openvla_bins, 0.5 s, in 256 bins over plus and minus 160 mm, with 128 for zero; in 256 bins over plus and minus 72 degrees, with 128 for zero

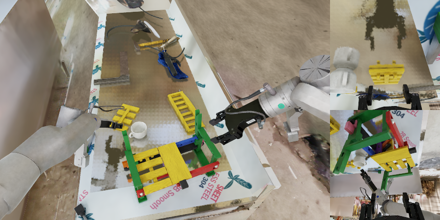R 137 53 553, -67 45 59, -9 75 -66, 51. L -208 53 821, 21 9 97, -94 -24 23, 60. Camera 694, 0 -68 -73

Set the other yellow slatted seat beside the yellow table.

128 128 128 128 128 128 190 131 128 141 128 128 128 220
